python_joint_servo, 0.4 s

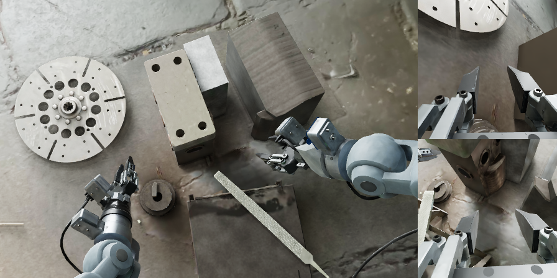R joints -22 25 -60 113 71 -16 16, 380 -138 210, 44 43 -79, 59 -80 -10, 46. L joints 50 -50 38 -77 -102 -24 -7, 466 167 66, 78 -23 -58, 24 -74 62, 33. Camera 141 58 1331, 25 -7 -97, -28 -96 0
right.servo_j([-0.388, 0.432, -1.039, 1.967, 1.244, -0.283, 0.281])
right.gripper.move(0.046)
left.servo_j([0.875, -0.871, 0.661, -1.340, -1.776, -0.413, -0.122])
left.gripper.move(0.033)

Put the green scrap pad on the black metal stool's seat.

right.servo_j([-0.421, 0.405, -1.046, 1.864, 1.132, -0.260, 0.146])
right.gripper.move(0.047)
left.servo_j([0.807, -0.799, 0.754, -1.453, -1.642, -0.307, -0.293])
